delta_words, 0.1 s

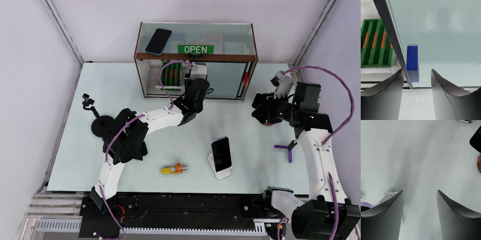R 270 726 457, -42 59 69, 91 27 33, 41. L 47 788 653, 5 20 98, 100 2 -5, 35. Camera 955, -2 86 51, 100 2 0

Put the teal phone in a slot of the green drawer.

R left 26 up 38 away 24 tipaway 13 ccw 20 tipright 8 close 1 L left 19 up 21 near 51 tipnear 3 tipleft 2 open 41
